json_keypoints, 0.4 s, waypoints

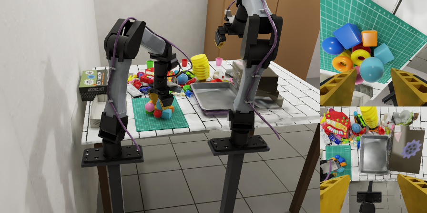R 275 -272 305, 45 1 -89, 1 -100 -1, 93. L 249 30 62, -3 2 -100, -90 -44 2, 66. Camera -756 165 603, 87 -12 -48, -13 -99 0
{"right": {"points": [220.8, -272.9, 411.6, 274.5, -215.1, 305.0, 275.8, -328.1, 304.3]}, "left": {"points": [253.2, 27.7, 181.5, 210.6, 11.5, 62.4, 288.0, 49.5, 60.8]}}

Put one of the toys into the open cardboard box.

{"left": {"points": [256.3, 24.5, 176.5, 215.9, 4.8, 57.1, 292.5, 44.9, 55.9]}}
